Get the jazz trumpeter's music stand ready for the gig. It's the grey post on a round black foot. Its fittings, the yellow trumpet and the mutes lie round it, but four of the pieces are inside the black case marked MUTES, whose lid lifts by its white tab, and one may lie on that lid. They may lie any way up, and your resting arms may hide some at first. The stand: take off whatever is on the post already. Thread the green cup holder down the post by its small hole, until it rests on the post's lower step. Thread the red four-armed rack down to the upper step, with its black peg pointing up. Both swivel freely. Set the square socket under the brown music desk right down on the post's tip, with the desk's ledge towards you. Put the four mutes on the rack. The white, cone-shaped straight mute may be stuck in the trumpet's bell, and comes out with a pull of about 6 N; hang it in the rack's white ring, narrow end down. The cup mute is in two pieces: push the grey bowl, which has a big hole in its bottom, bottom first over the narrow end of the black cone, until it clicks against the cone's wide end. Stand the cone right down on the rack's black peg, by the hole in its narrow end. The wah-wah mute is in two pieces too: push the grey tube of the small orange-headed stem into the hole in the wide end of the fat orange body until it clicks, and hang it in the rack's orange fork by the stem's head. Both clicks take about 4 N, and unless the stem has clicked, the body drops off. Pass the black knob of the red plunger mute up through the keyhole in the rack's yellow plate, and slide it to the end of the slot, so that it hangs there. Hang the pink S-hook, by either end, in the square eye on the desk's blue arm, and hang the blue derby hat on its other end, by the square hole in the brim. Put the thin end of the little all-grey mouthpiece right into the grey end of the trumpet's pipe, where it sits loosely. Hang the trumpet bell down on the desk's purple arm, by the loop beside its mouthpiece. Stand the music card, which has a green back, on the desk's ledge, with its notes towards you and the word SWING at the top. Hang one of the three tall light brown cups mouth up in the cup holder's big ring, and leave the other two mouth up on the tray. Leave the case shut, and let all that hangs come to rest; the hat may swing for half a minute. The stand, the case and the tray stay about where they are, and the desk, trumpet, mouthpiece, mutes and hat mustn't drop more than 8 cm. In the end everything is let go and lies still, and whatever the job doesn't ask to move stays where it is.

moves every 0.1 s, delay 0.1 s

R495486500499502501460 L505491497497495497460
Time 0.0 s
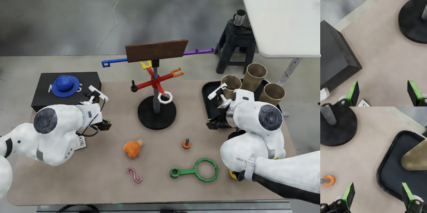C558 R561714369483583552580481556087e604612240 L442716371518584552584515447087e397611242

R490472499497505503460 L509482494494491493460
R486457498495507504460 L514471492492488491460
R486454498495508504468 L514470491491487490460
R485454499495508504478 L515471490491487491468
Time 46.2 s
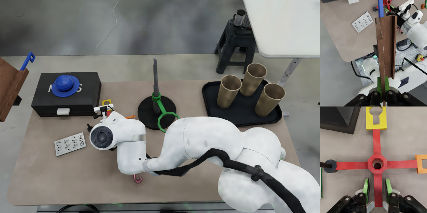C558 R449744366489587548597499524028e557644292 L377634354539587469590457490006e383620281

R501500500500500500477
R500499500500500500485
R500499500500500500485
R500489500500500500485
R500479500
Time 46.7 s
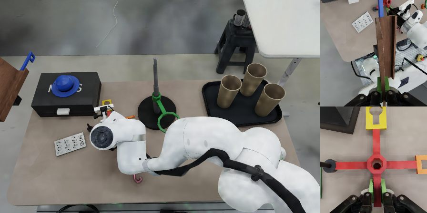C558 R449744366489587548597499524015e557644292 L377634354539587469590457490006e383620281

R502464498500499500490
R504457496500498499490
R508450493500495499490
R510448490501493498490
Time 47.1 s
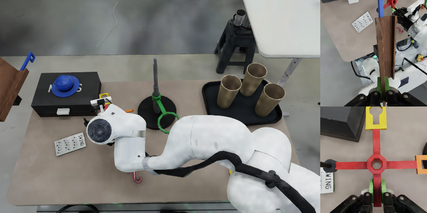C558 R450728366488587549597499526015e561637288 L377634354539587469590457490006e383620281

R513448489501492498490
R513449490501492498490
R514449493500492498490
R516450494501491498490
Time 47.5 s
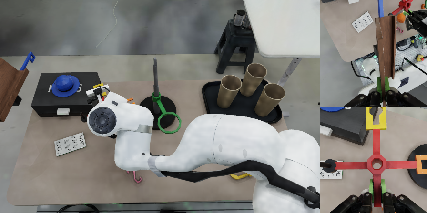C558 R455705362485586549593495537015e570627279 L377634354539587469590457490006e383620281

R518450495500490498490
R520450496500490499490
R522451499500490499490
R522452500500490498490
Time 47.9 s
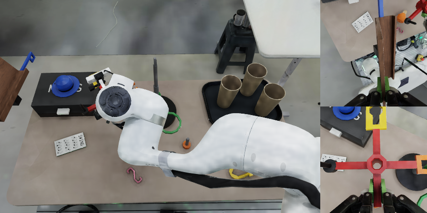C558 R462683361479585548586493550015e578620271 L377634354539587469590457490006e383620281

R525454502499489498490
R526454505499488499490
R530457510499487499490
R530461511499487499490
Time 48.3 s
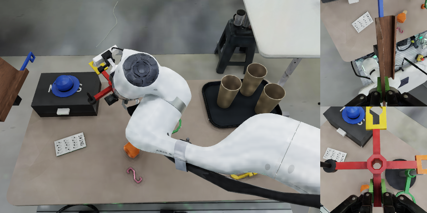C558 R473663363474585545577490563015e586615263 L377634354539587469590457490006e383620281

R528468513498488500490
R526474513498489500490
R523481514498490500490
R521483515498491500490
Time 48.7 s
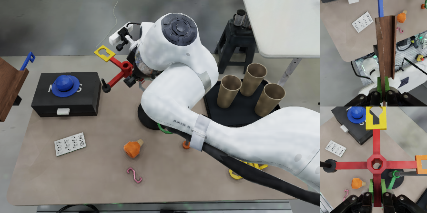C558 R486650369467586539565491575015e590614260 L377634354539587469590457490006e383620281

R522486516497490500490
R522487517497490501490
R521490519497490501490
R521492520498490501490
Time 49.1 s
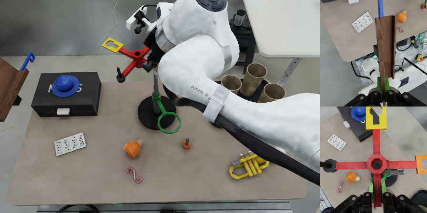C558 R496645376463587531555493583015e591614263 L377634354539587469590457490006e383620281

R520495521497490502490
R519496521497491502490
R510498513498494501490
R506500510499496501490
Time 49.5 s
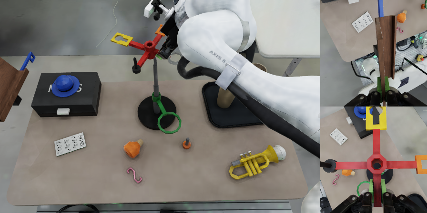C558 R505643385458587524544497590015e592616269 L377634354539587469590457490006e383620281

R507503509499495501490
R510504512498495501490
R506502509498496501490
R500503503
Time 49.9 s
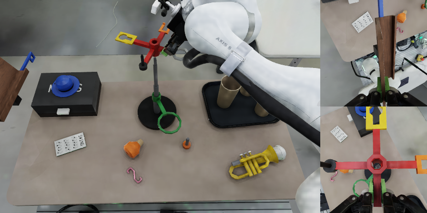C558 R509645390456588519539499592015e592617273 L377634354539587469590457490006e383620281

R499505500
R499508500
R499507500
R500506499
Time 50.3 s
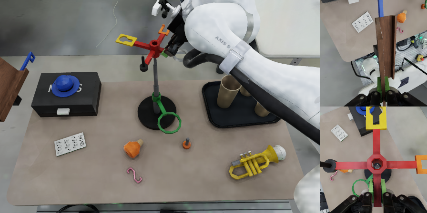C558 R508647390456588519538500592015e591617274 L377634354539587469590457490006e383620281

R500506499
R500503500
hold
hold
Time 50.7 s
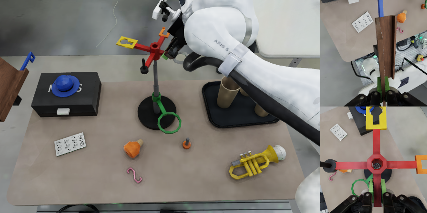C558 R509650390456588519538500592015e592617273 L377634354539587469590457490006e383620281

hold
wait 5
R499502500
R498504500
R499506501
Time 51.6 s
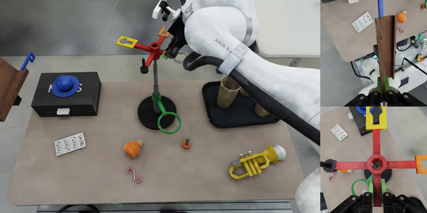C558 R509649390455587518538500593015e592617273 L377634354539587469590457490006e383620281

R499507501501500501490
R499506501
R500506500
R500506500
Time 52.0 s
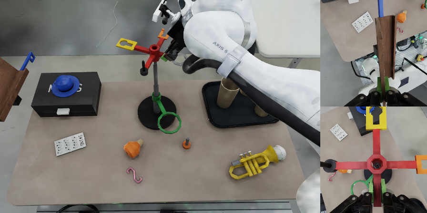C558 R508652390454587519537500593015e592617273 L377634354539587469590457490006e383620281

R500506500
R500507500
R500506500
R500506500
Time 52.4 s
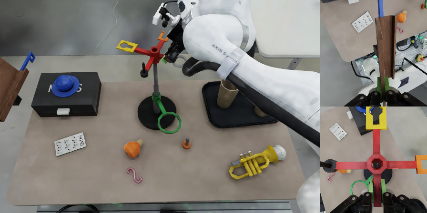C558 R508655390455587519537500593015e592617272 L377634354539587469590457490006e383620281

R500506500
R500507499
R500506500
R500506500
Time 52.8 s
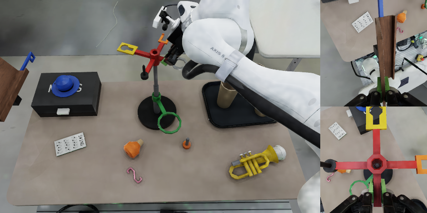C558 R508658390455587519538500593015e592616272 L377634354539587469590457490006e383620281

R500506500
R499507500
R499507500
R499507500
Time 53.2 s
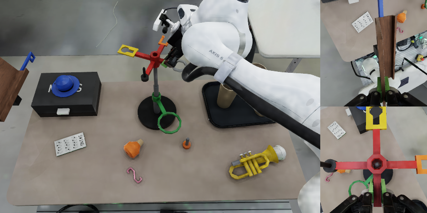C558 R508660390455587519538500593015e592616271 L377634354539587469590457490006e383620281

R500506500
R500503500
hold
hold
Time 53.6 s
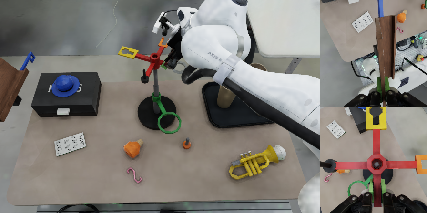C558 R508662390454587519538500593015e592616271 L377634354539587469590457490006e383620281

hold
R500511499
R500523499
R500531500
R500529500
